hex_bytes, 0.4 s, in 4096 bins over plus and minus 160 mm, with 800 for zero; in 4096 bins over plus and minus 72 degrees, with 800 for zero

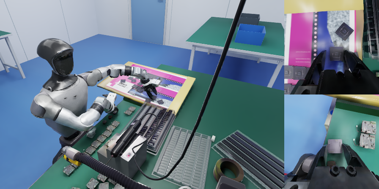R -174 705 843, 15 77 63, 97 1 -24, 37. L 80 675 960, 45 87 -20, -51 7 -86, 49. Camera 729, 0 57 82, 100 0 0

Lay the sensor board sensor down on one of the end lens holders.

8068008017FC7FD7FA55A7F98048027FC807800AB2
